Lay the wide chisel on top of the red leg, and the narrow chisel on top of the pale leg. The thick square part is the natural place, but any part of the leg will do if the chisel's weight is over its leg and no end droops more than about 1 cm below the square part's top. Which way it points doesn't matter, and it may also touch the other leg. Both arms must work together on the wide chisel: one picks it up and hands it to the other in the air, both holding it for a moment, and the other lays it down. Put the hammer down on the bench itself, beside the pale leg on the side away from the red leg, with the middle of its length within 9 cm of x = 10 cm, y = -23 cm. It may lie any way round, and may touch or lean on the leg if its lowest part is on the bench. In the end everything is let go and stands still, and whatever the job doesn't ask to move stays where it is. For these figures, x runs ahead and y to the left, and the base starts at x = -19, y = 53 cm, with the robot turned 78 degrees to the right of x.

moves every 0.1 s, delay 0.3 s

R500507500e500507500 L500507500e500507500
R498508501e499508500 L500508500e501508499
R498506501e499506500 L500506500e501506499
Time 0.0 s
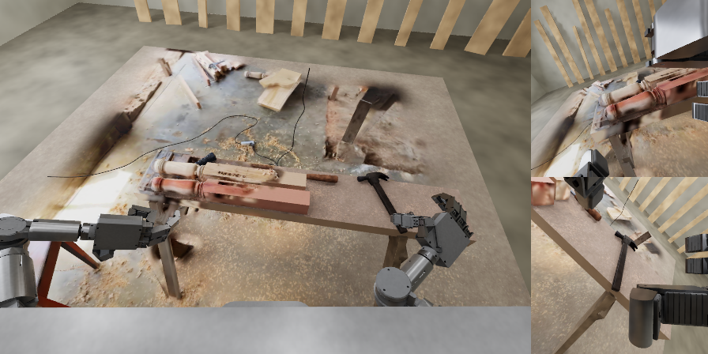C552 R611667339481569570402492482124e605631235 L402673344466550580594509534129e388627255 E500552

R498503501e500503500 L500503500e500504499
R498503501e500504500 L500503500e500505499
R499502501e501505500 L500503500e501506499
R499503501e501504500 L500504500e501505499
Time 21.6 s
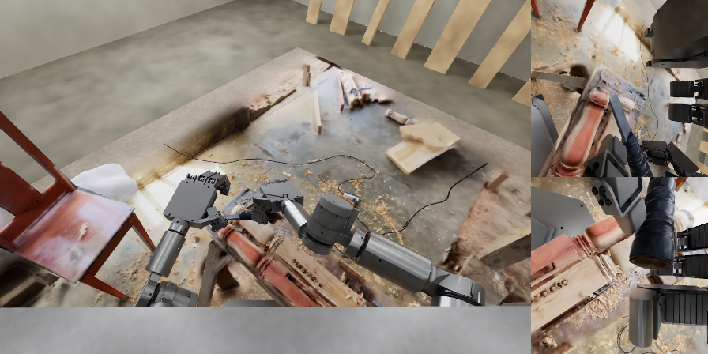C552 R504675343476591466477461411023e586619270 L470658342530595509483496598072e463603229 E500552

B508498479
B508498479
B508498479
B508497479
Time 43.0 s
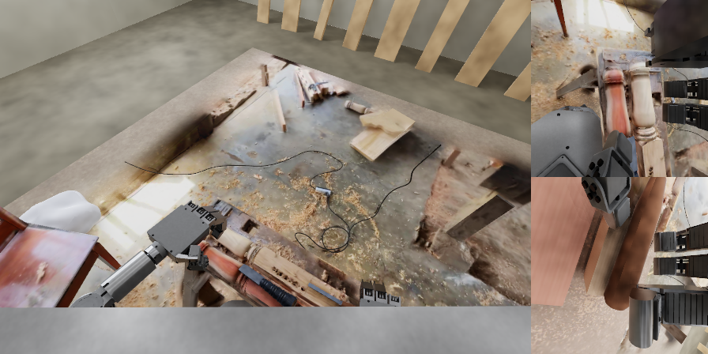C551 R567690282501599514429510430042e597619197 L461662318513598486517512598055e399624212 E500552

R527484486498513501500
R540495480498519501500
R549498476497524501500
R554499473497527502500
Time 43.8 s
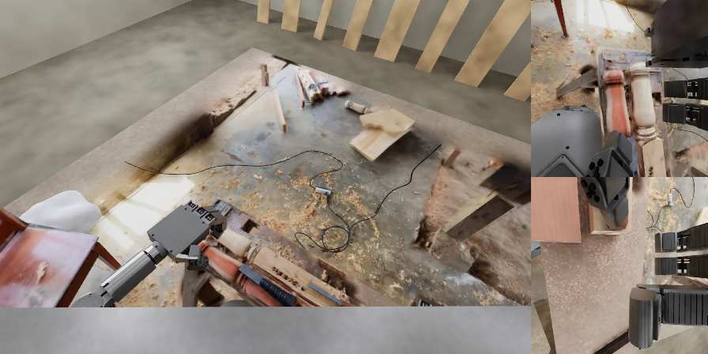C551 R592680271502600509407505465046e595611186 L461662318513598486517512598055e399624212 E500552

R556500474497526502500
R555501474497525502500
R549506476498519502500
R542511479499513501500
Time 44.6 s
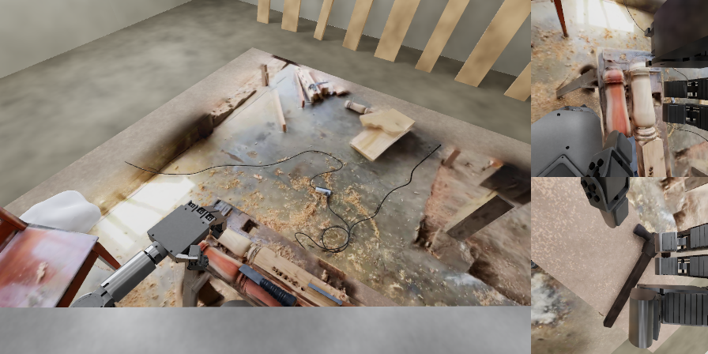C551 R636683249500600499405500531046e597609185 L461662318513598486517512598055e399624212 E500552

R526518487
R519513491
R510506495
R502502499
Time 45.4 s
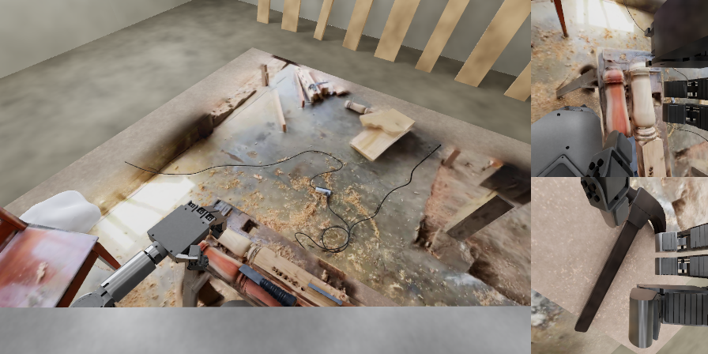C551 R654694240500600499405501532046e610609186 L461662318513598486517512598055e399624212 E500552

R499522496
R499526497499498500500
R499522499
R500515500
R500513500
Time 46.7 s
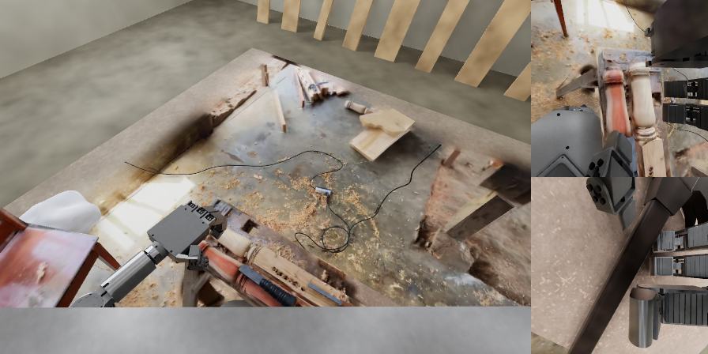C551 R655711239501600499405501530029e608617196 L461662318513598486517512598055e399624212 E500552

hold
hold
hold
hold
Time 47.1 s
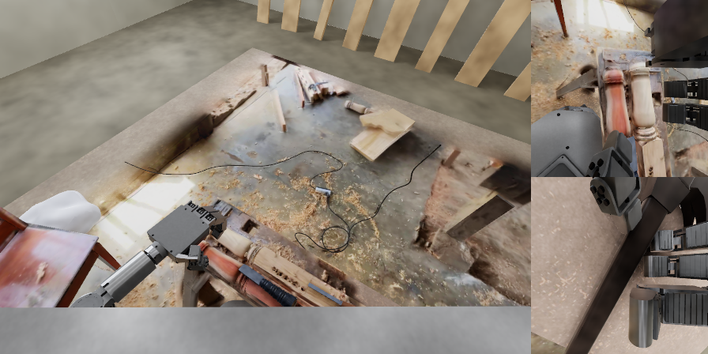C551 R655711239500600499405501530018e608616196 L461662318513598486517512598055e399624212 E500552

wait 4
R500491500
R500481500
R501467500
R501457500
R501454500
R501454499
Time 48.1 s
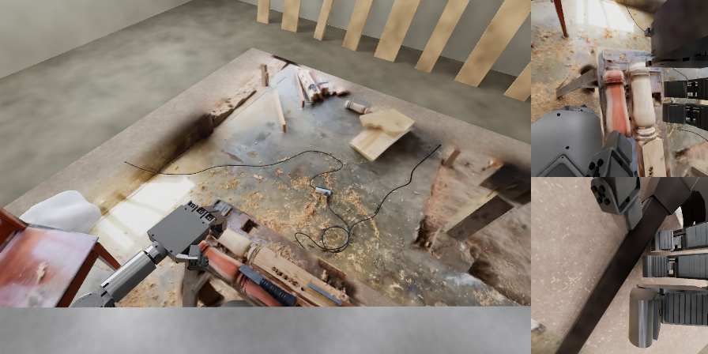C551 R653706239498600499405499530015e609614192 L461662318513598486517512598055e399624212 E500552

R500456500
R498455502
R485467512500496501500
R474476520500492502500e505496496
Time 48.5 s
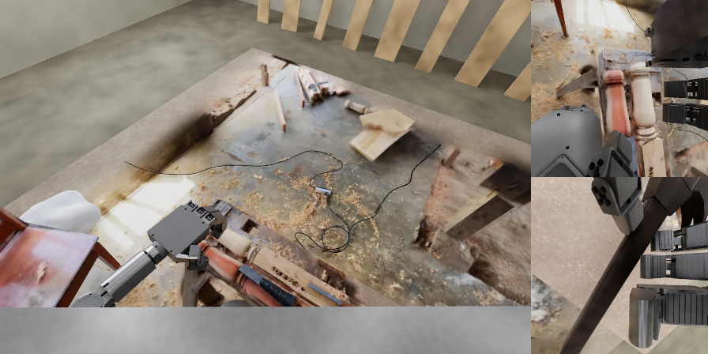C551 R653687239498600499405499530013e611605182 L461662318513598486517512598055e399624212 E500552

R464488528500489503500e505505503
R457496533500487504500
R456499534500487504500
R456499535500487504500
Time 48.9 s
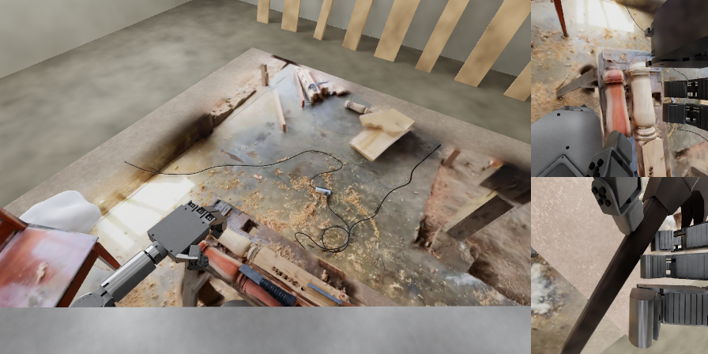C551 R645674245496600497402497522013e611600177 L461662318513598486517512598055e399624212 E500552

R456499535500487504500e505520518
R456499535500487504500e507522522
R456499535500486504500
R456499535500486505500
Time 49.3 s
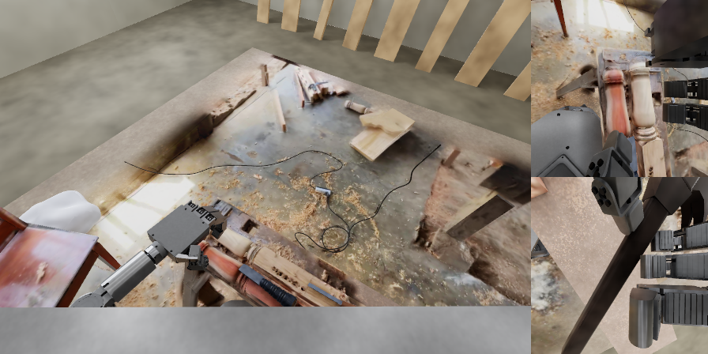C551 R625674259491599495400491502013e610606181 L461662318513598486517512598055e399624212 E500552

R456499535499486505500
R455500535499486505500
R455500535500486505500
R455499535500486504500
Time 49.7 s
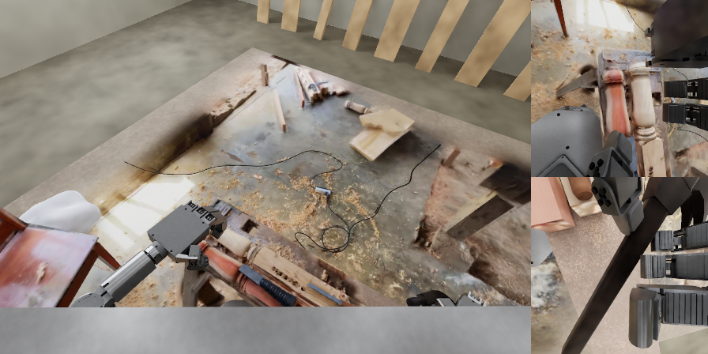C551 R604674275485598490404483479013e609615191 L461662318513598486517512598055e399624212 E500552

R455499535500486504500e481513520
R456500535500487505500e479511520
R454500535500487505500
R455499534499487505500
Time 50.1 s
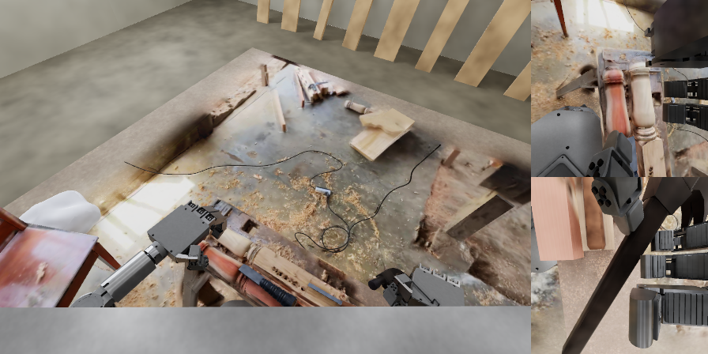C551 R587674288482597486410478462013e605621199 L461662318513598486517512598055e399624212 E500552

R455499535499486505500
R454499536500486505500
R454500536500487505500e482506532
R455500536499487505500e481505533
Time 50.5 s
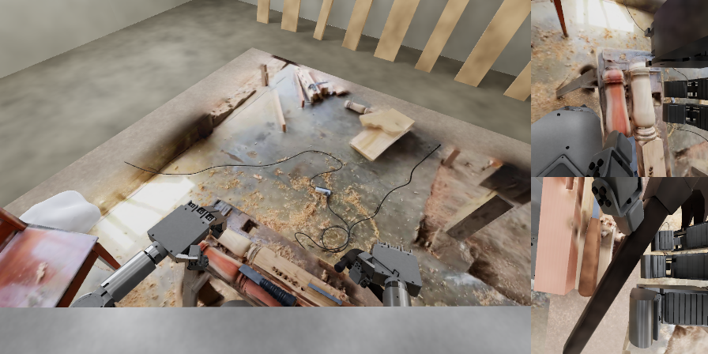C551 R567674302478596480422471445013e597625210 L461662318513598486517512598055e399624212 E500552

R456507533499488504500
R458512531500490503500
R465521525500494502500
R470528520500496502500
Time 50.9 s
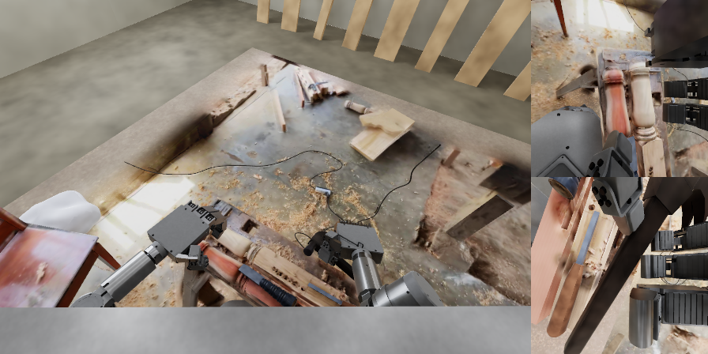C551 R548675317476594475436465432013e591628225 L461662318513598486517512598055e399624212 E500552

R477534514
R480536513
R486530509
R490520508
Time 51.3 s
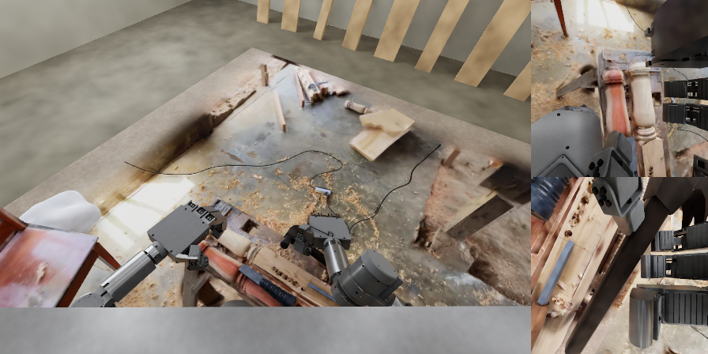C551 R534686326474592472444462427013e585628237 L461662318513598486517512598055e399624212 E500552

R495510504
R499502501
hold
hold
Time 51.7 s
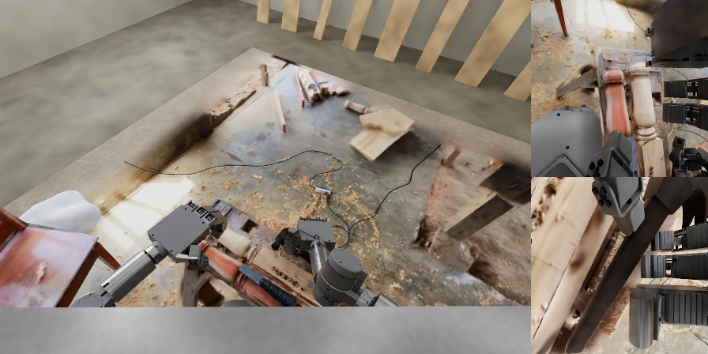C551 R528697329475593472444462426013e580626243 L461662318513598486517512598055e399624212 E500552

R503507501502498499500
R506514502504496499500
R507518502504495499500
R507519502504495499500
R506515502503496499500
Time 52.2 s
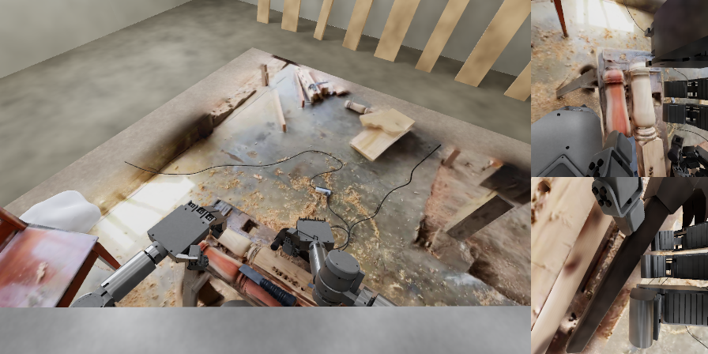C551 R528699330475593473445464425013e580626244 L461662318513598486517512598055e399624212 E500552

R503512501
R501510501
R500509500
R501504500500500499521
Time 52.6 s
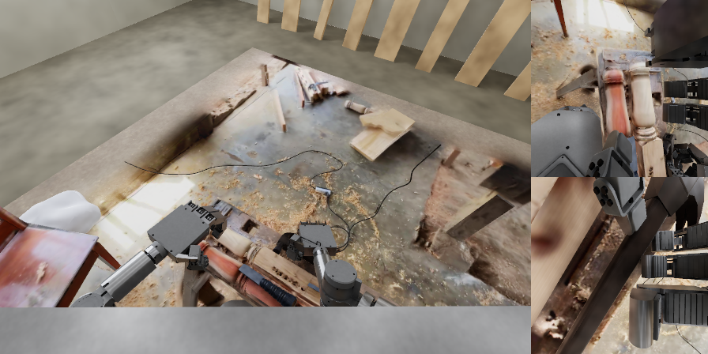C551 R531706331477595477449468420013e583627245 L461662318513598486517512598056e399624212 E500552

R501500499500500499521
R500498500500500500522
R500497500500500500517
R500499499500500500508
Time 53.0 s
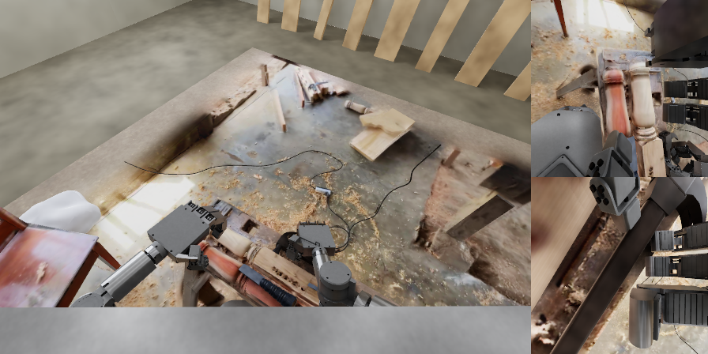C551 R531708332478595478450469419025e583627247 L461662318513598486517512598056e399624212 E500552

R500500500
hold
hold
R502493501
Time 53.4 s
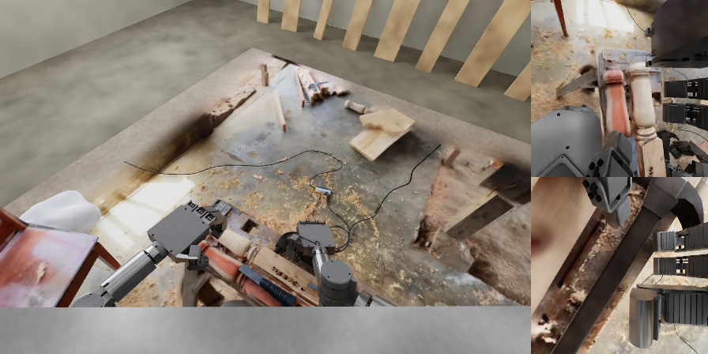C551 R530707332477595478449469420041e583627247 L461662318513598486517512598056e399624212 E500552

R503486503
R504478505500500501505
R506473505500500501505
R511469503500501501506
R515468501499501500505
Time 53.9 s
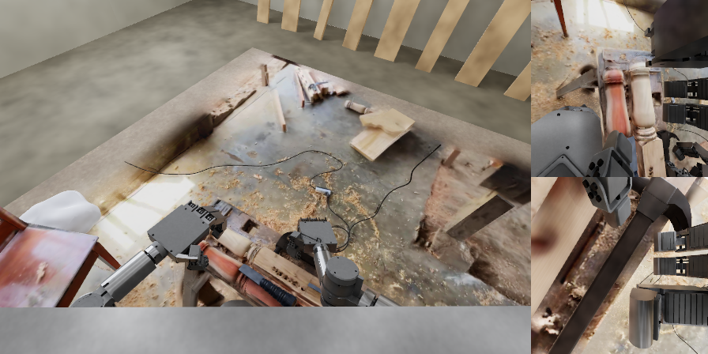C551 R531702333478595478450469419043e585627245 L461662318513598486517512598056e399624212 E500552

R523462500499500500506
R528456500500500501505
R527459499500501501506
R524463499500501501505
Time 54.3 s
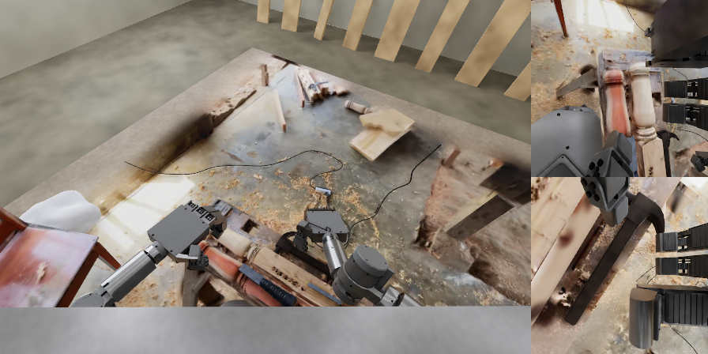C551 R538686334478595477450469419050e592629242 L461662318513598486517512598056e399624212 E500552

R517474499
R512483500e515500506
R506492500e510500505
R503498500
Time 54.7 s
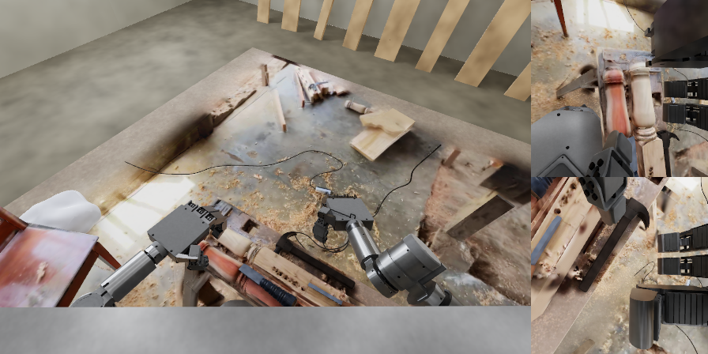C551 R547671335477595478450469419055e600630241 L461662318513598486517512598056e399624212 E500552

hold
hold
hold
hold
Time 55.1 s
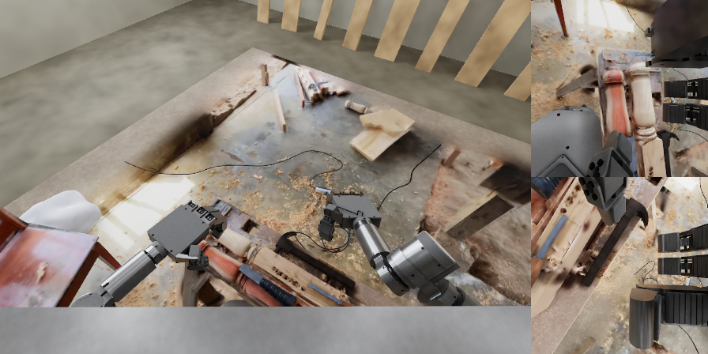C551 R549669334477594477449468420055e603630242 L461662318513598486517512598056e399624212 E500552

hold
hold
hold
hold
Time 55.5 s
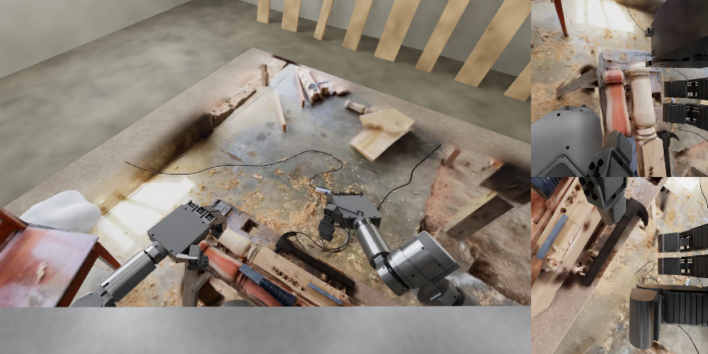C551 R549669334477595477449468420055e603630242 L461662318513598486517512598056e399624212 E500552

hold
hold
hold
hold
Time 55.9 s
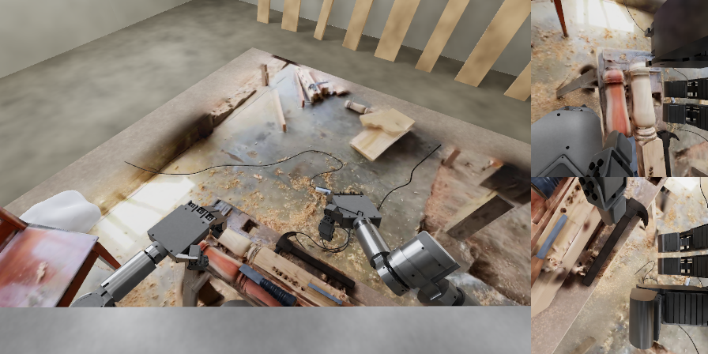C551 R549669334477595477450468420056e603630242 L461662318513598486517512598056e399624212 E500552

done
